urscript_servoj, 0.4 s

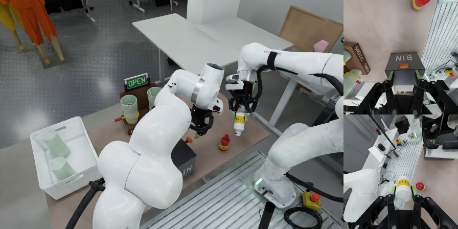R joints 11 -33 -16 -142 22 75 -101, 222 -316 248, -53 47 -71, 85 33 -41, 47. L joints -63 16 2 -89 6 92 26, 303 -89 200, -2 25 -97, -100 -7 0, 62. Camera -182 337 982, 59 -38 -72, -54 -84 1
servoj([0.1920, -0.5839, -0.2729, -2.4751, 0.3776, 1.3171, -1.7658]) # right
rq_move(113) # right
servoj([-1.1083, 0.2874, 0.0359, -1.5519, 0.1043, 1.6052, 0.4478]) # left
rq_move(65) # left

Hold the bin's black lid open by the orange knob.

rq_move(235) # right
servoj([-1.1053, 0.2823, 0.0318, -1.5673, 0.1127, 1.6198, 0.4636]) # left
